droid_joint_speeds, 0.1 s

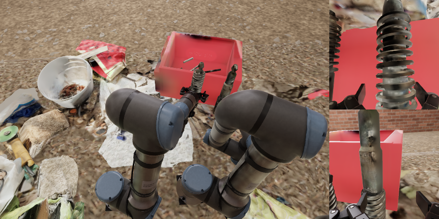R joints -125 -107 -151 55 117 -10, 377 -451 199, 94 -10 -34, -11 -99 -2, 88. L joints -120 -115 -127 35 89 178, 487 -271 187, 76 -46 -45, 51 86 -3, 87. Camera -169 -43 982, 56 -3 -83, -8 -100 -2

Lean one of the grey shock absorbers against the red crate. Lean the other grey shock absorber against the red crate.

[0.00, 0.00, 0.00, 0.00, 0.00, 0.00, 0.00, 0.02, 0.01, -0.01, 0.00, -0.02, 0.01, 0.00]
